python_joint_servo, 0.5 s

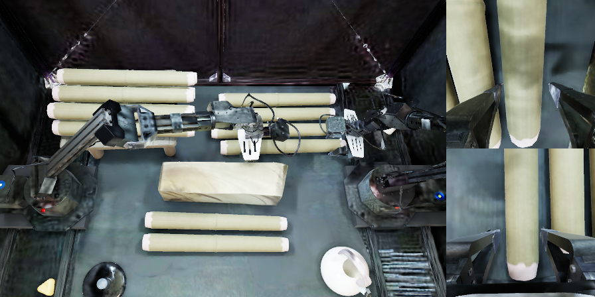R joints -81 -16 69 45 36 -119, 168 -348 30, 8 43 -90, 100 1 9, 50. L joints 15 48 -33 5 69 10, 160 -82 32, 10 -9 -99, -99 -3 -10, 55. Camera -303 17 959, 44 -2 -90, -1 -100 2
right.servo_j([-1.421, -0.274, 1.200, 0.788, 0.634, -2.083])
right.gripper.move(0.050)
left.servo_j([0.262, 0.831, -0.583, 0.081, 1.199, 0.180])
left.gripper.move(0.055)

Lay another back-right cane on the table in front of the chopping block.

right.servo_j([-1.420, -0.277, 1.200, 0.787, 0.633, -2.082])
right.gripper.move(0.029)
left.servo_j([0.264, 0.831, -0.583, 0.081, 1.199, 0.184])
left.gripper.move(0.029)
